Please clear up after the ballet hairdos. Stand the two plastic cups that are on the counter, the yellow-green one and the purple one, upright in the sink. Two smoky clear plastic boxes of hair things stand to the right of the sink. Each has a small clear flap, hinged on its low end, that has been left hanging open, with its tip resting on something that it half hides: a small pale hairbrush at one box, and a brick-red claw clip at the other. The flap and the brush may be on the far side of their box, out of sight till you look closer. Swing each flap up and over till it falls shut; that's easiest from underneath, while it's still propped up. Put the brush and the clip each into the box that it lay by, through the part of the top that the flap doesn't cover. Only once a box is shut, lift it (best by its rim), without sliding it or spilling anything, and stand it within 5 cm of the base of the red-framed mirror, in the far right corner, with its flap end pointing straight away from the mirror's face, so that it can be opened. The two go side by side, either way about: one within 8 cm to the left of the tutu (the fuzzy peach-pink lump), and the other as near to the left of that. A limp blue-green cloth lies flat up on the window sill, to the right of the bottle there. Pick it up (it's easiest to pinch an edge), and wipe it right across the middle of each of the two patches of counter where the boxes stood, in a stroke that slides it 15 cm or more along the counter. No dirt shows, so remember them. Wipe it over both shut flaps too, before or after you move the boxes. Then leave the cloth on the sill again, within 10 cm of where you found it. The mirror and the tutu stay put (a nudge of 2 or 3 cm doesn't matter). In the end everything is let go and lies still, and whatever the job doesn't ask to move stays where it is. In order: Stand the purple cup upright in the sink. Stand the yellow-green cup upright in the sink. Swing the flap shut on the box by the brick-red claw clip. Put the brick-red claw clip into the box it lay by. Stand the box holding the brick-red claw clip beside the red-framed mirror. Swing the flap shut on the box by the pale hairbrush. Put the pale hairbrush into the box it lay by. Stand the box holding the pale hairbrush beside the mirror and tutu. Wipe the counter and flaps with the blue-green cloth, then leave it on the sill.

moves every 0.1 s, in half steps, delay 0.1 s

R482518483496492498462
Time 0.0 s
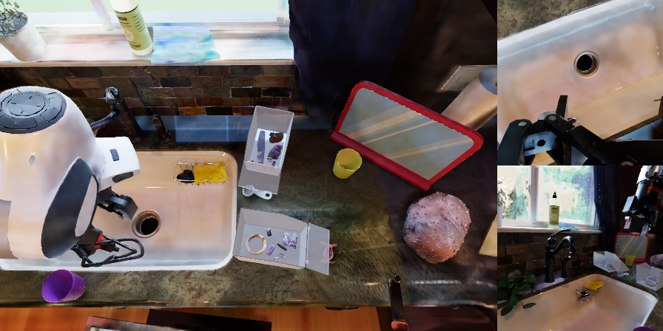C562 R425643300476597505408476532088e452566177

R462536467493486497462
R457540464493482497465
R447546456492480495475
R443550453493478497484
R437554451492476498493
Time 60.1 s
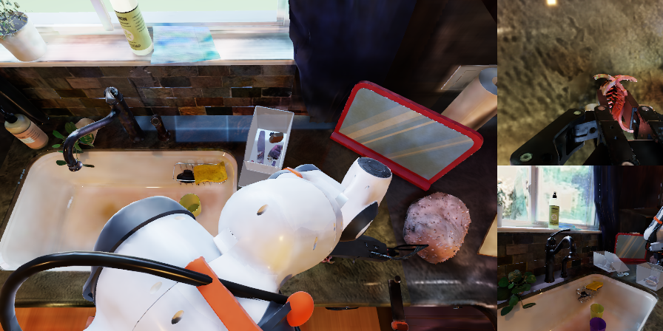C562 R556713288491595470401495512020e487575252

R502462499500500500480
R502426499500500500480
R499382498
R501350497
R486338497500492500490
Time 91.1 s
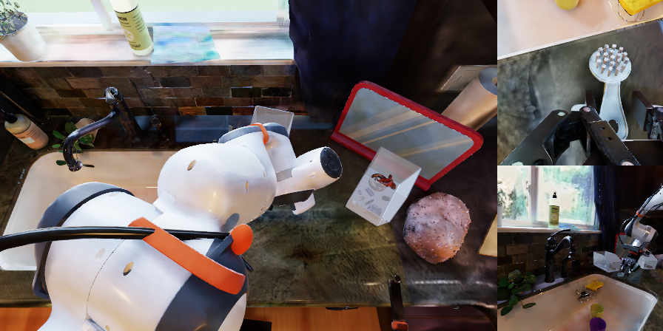C562 R508713336459589518529494595042e475575260

hold
R499498498498500501460
R499498498497500499460
R499498498499500498462
R499498498500500500471
R499498498500500500478
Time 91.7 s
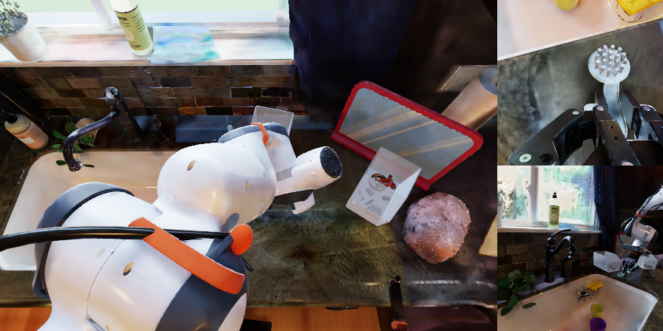C562 R508713336459589518530495595022e475575259

R499498498500500500478
R500464500494500502478
R499428503489500502490
R500384507485496503490
R500352512484494501490
R504350528488484493490
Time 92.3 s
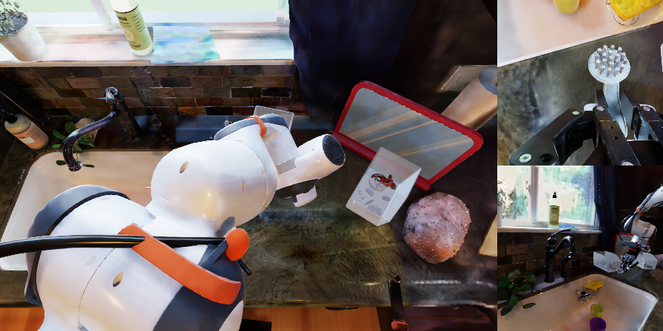C562 R509705338459590514530499596022e474573258

R507364543492474484490
R508396552495464477490
R508424559497460473490
R512442562498458471490
R515450564498456471490
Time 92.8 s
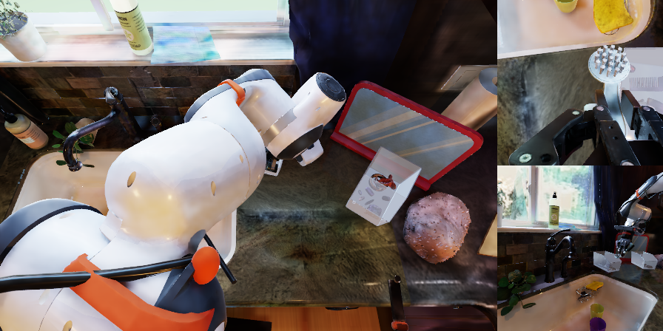C562 R510682349469595507512497599022e470569254

R520456568498456471490
R525460572498454471490
R530468576499452469490
R531472577499452469490
R535480580498452468490
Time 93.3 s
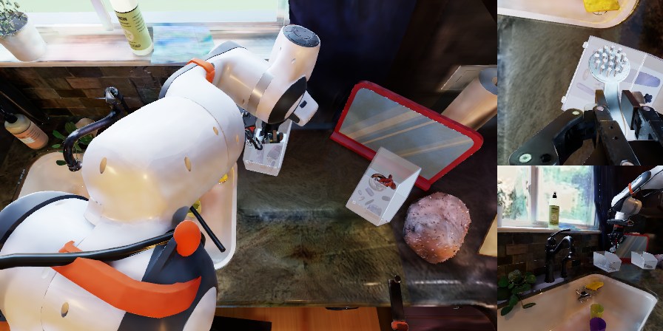C562 R513672363487599504486494599022e467572258

R539484585498452468490
R542494590498452468490
R544504593500450467490
R543536584499456469490
R538562573500462474490
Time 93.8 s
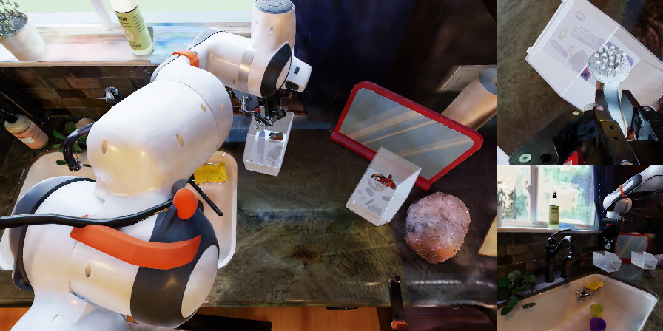C562 R517669378506600505459498591022e467578267

R534574556499470479490
R527586537497478485490
R521588522498484489490
R517586511498490494490
R513568506498492494490
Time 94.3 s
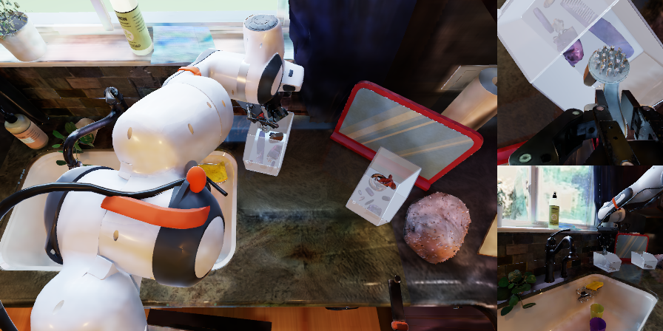C562 R520684386514599506448502586022e467586275

R510558501498492497490
R508548497498492497490
R507542496499494498490
R507538496499494498490
R506534494499494498490
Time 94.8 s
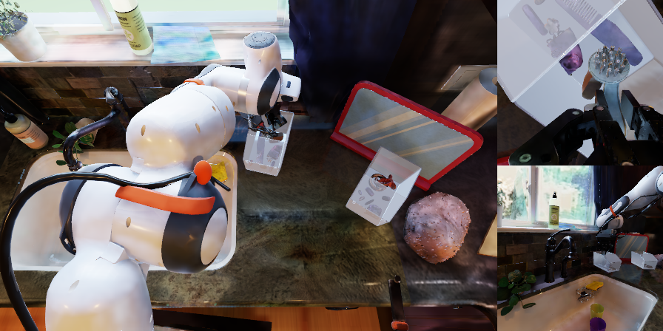C562 R521694387515599506448503585022e467591278

R505530492
R505528492
R505526492
R505524492
R505522492
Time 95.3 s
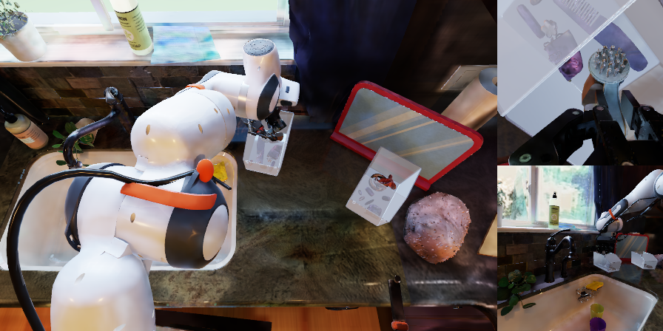C562 R521698388516599506447503585022e468592280

R505518492
R505512492
R505508492
R505506492
R505506492
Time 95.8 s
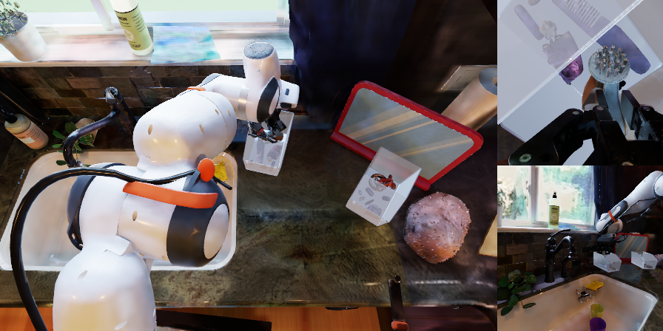C562 R522700387516599506447503585022e468593280

R503504493
R501500494
R498498497
R498496497
R499496498
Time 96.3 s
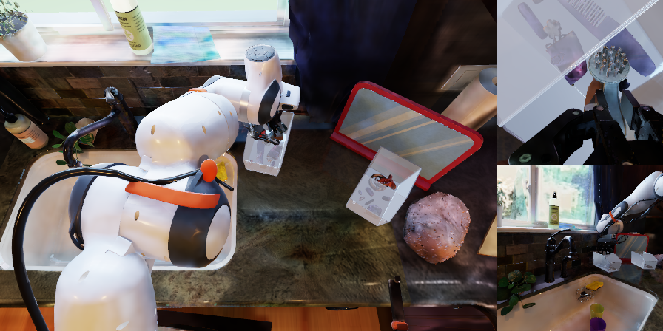C562 R522701387516599506445504584022e468593280

R499496498
R499496498
R499496498
R501496497
R499498496
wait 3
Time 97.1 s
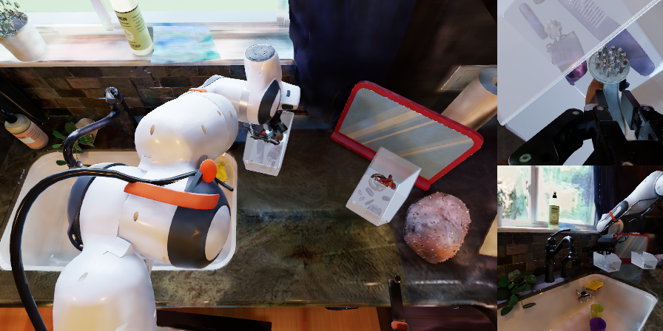C562 R522701386516599506445504584022e468593280

hold
hold
hold
R499500503500500500515
R501498502500500500515
R501500502500500500515
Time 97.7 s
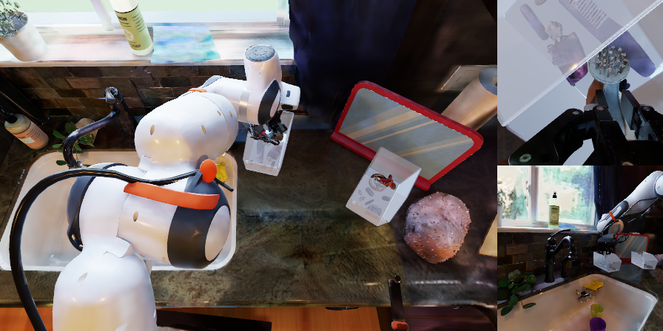C562 R522701386516599506445504584025e468592280

R501500502500500500508
R501466502
R501432502
R492402498498492501500
R481386493494484502500
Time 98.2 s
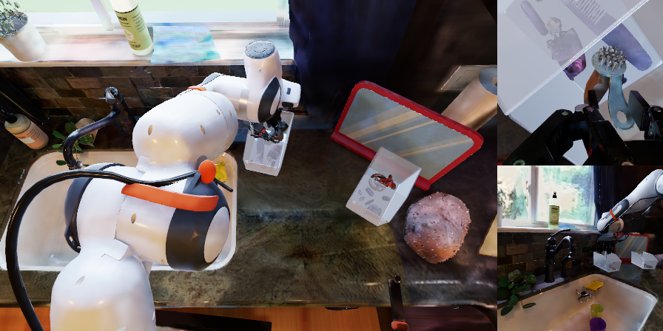C562 R522697387516598507445503583037e468591278

R466410489491470504500
R456442488486460504500
R452474486484454505500
R452496486483452504500
R454504485483452504500
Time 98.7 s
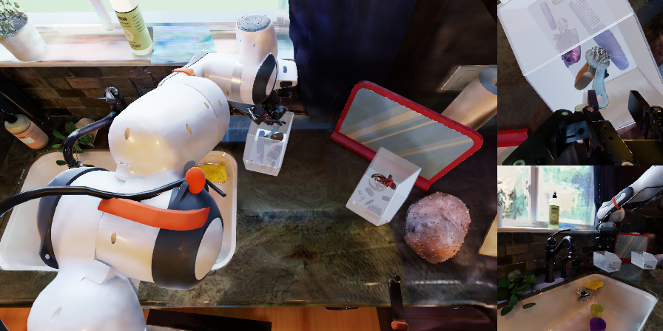C562 R515682386513599506429505570037e467584273

R455502482484450505500
R456498481484450505500
R457494478484450505500
R459504477484450505500
R459516477484450505500
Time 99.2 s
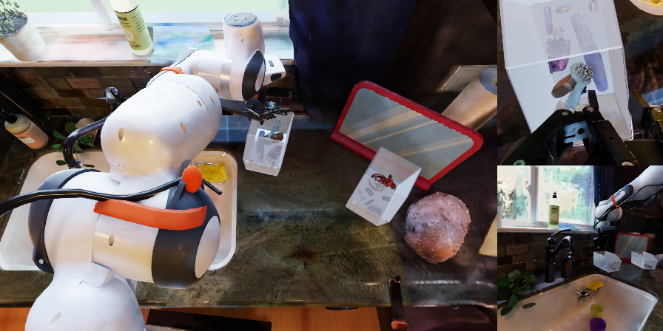C562 R506682385510599502410509543037e466584273

R472532480489464505500
R489542483491480504500
R501542487494490502500
R508540495
R510538501
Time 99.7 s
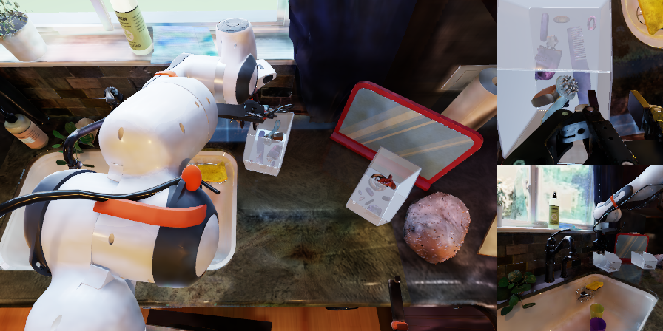C562 R501687381509600497404509526037e465583273

R509536506
R508534509
R509532511
R509532511
R509528511
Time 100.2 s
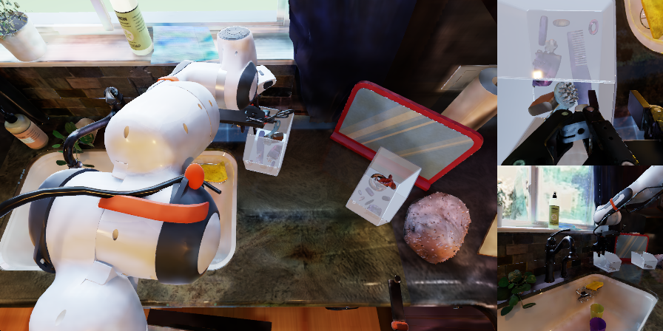C562 R501691381509600497404509525037e466584274

R508522509
R508516509
R508512509
R508512509
R508512509
R508510509
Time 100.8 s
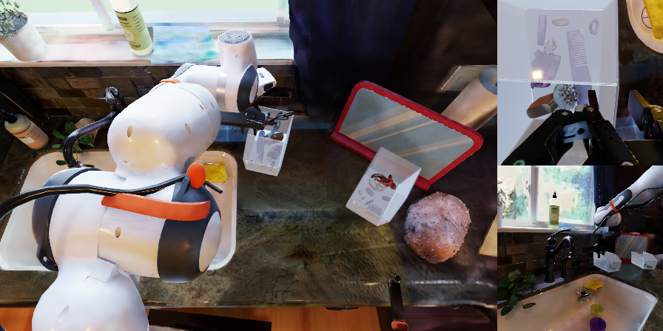C562 R502693381509600497404509525037e466585274

R505508508
R503504508
R500500507
R500498507
R502496506
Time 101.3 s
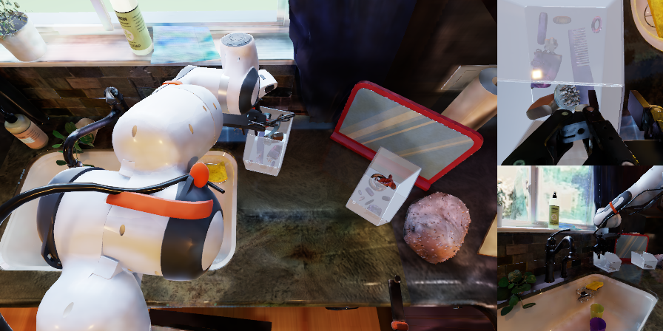C562 R502695381509600497404509525037e466586275

R502498503
hold
hold
hold
hold
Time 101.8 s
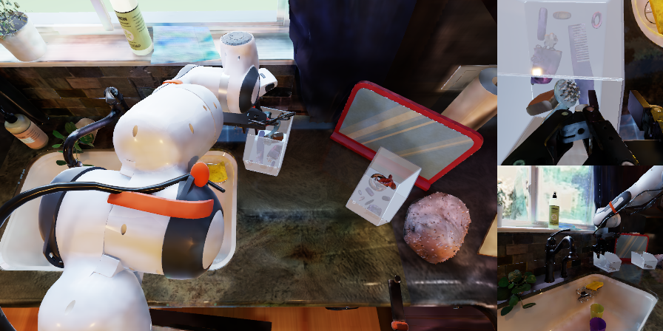C562 R503695382509600498404509525037e466586275

R498498497
R498498497
R498498497
R498498497
R498498497
R498498497498500501463
R499498498498500501463
R499498498500500500466
R500500500500500500476
R500500500500500500485
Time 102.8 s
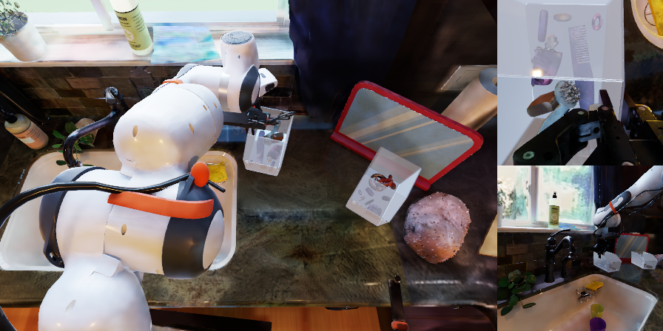C562 R503694382509600497404509525010e466586275

R500500500500500500495
R502468499
R503436498
R530430483501510502500
R555434471503518501496
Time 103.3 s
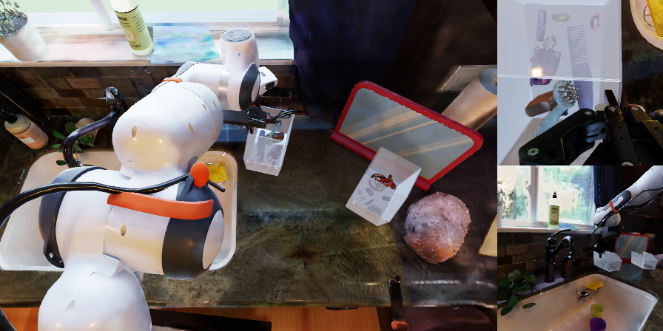C562 R503692382508600496404509525004e467586275

R572448460503524501496
R581466452503530501496
R580480448501532502496
R574486445501534502496
R571488444501534502496
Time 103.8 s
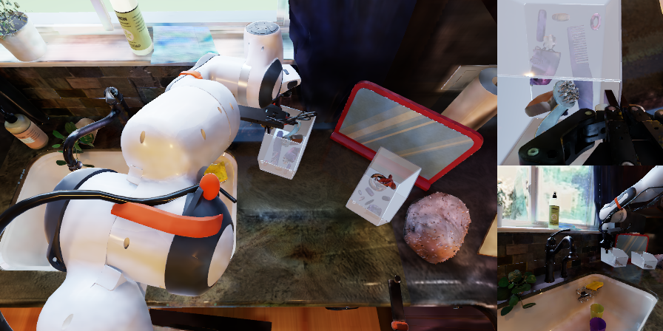C562 R518686376508600496408509537004e470584272

R571488444503534501496
R569486445503532501496
R574486456503528501496
R577486469504524502496
R580488479504520502496
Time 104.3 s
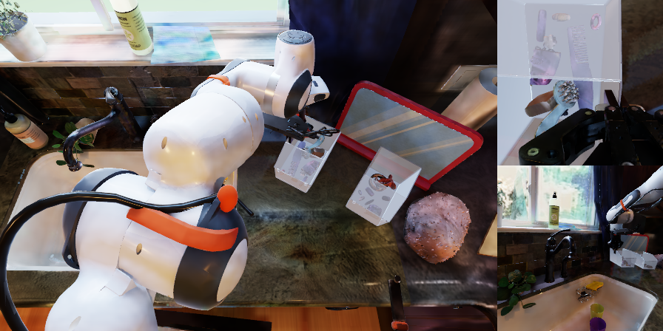C562 R534686368508600494415510552004e475584271

R585492495503514501496
R586496508503510501496
R583502517503506501496
R566504521
R552514521
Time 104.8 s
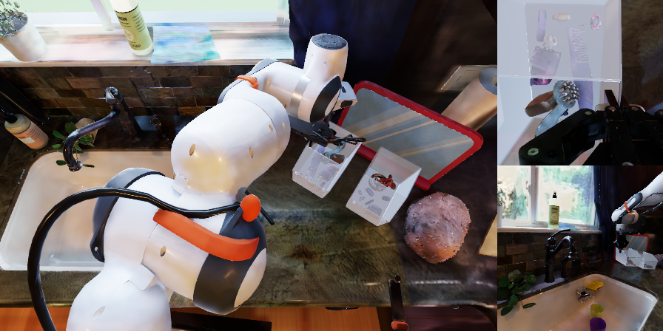C562 R549686365507600494419509559004e481587271

R536520519
R528522517
R523520516
R521516515
R520510513
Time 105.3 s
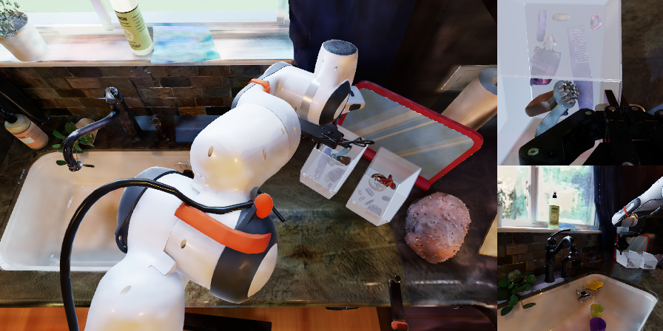C562 R555691366507600494420509559004e484593274

R519508511
R519506511
R519506511
R518502512
R515500512
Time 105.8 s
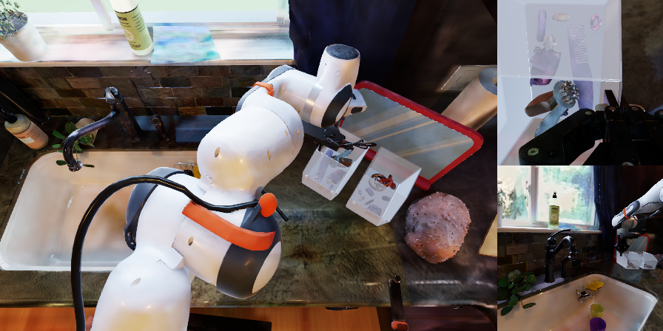C562 R557694366506600493420509559004e486596275

R511500510
R508498509
R507498510
R507498510
R505500508
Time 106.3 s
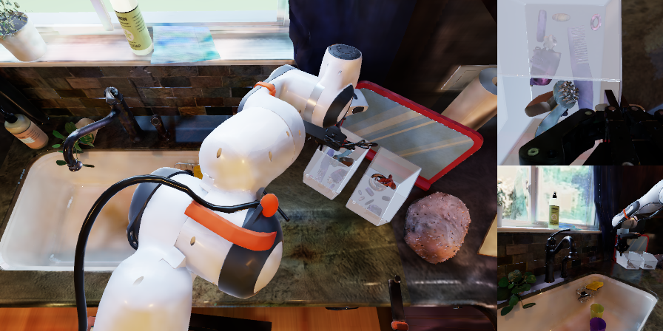C562 R558694366506600494420509559004e486596276

R505500504
R504500502
hold
hold
hold
R501500502499500498540
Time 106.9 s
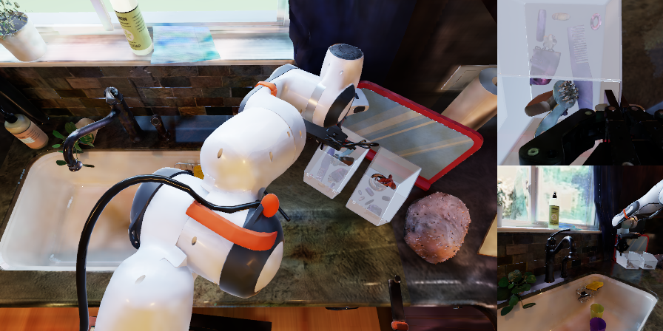C562 R558694367506600495420508559004e486597276

R500500500499500498540
R500500500499500498538
R499504498497500499529
R494466499497500499520
R491428501498500501512
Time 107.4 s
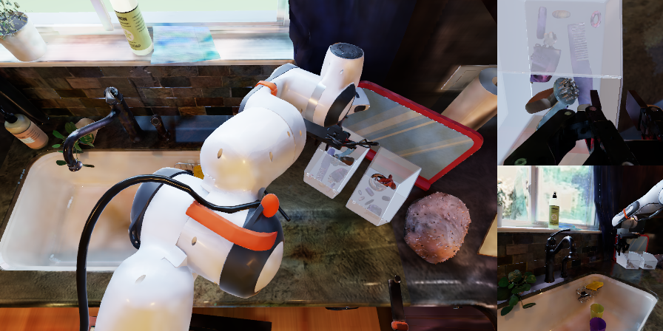C562 R559694368507600495420508559037e486597276

R471388507500494500500
R449358507501488502500
R417354509504478502500
R394360509507468503500
R377374509508462505500
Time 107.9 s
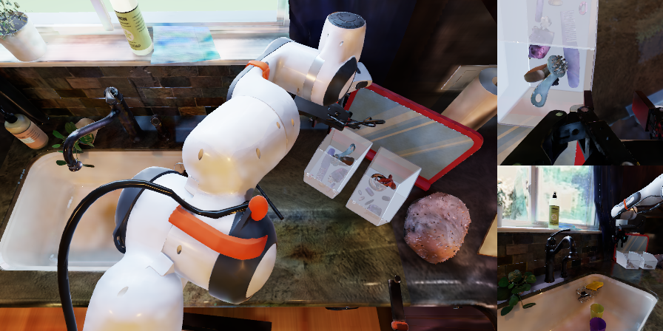C562 R554674374508600501416507553045e483591273

R368388503508460505500
R366396496508460505500
R368398495508458505500
R369400500509458503500
R369402504509456503500
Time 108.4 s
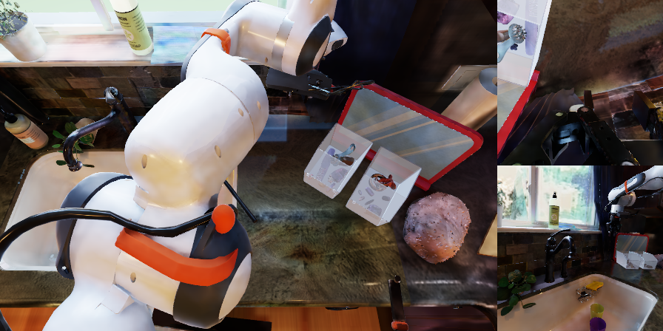C562 R532652382506599512405502531045e475580267

R380420507508460505500
R393436508508466505500
R405450507505470504500
R429468501503476505500
R430474510503476505500
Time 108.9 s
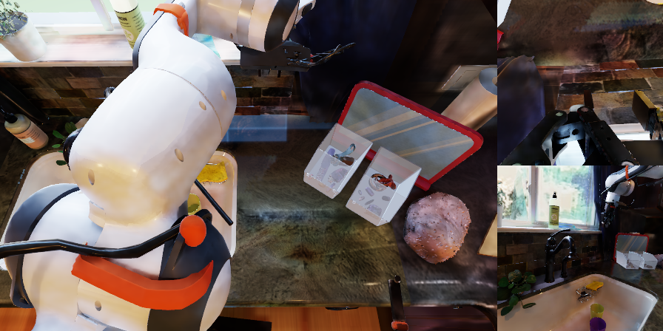C562 R513637389502598521400500508045e470575262

R427474519505476504500
R418470532505474504500
R430472529505478504500
R432478539507478503500
R434488548507476503500
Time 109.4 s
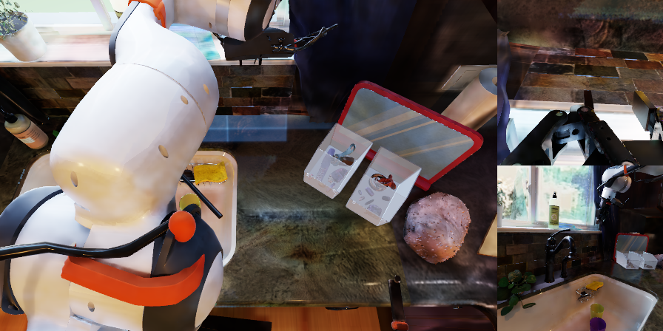C562 R501632394498597525400499494045e468575263

R430494560507474503500
R442498554505478504500
R441500560507478503500
R441500563507478503500
R439498564507478503500
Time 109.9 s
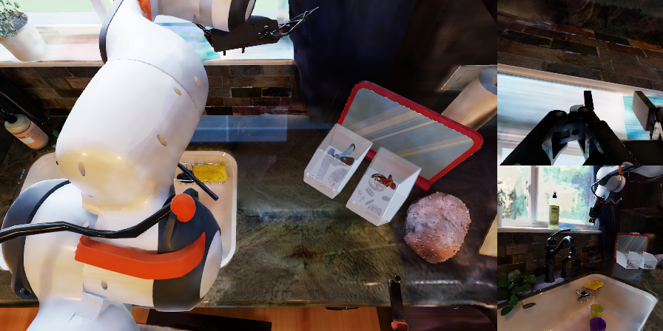C562 R490631404494595529402500480045e467579267

R443496559507480503500
R452506551505484504500
R462512541502486503500
R471514533502490503500
R476514525501492504500
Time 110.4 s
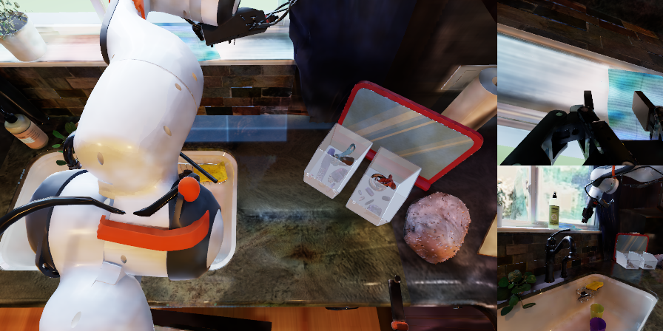C562 R482633413490594533405501470045e466585274

R477510520499492503500
R479506516499494503500
R480504513499494503500
R479504511499494503500
R480504510499494503500
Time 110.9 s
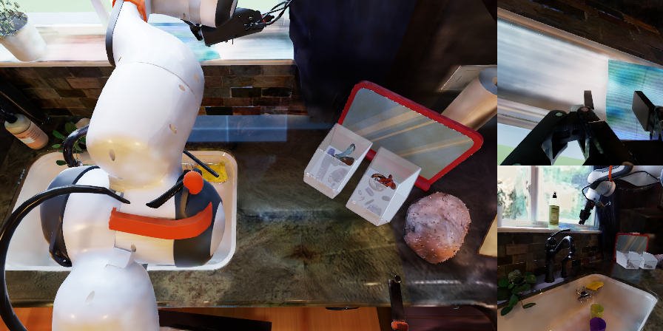C562 R479635417489594533406501467045e466589278

R484504508
R486500504
R488498500
R491496497
R491496497
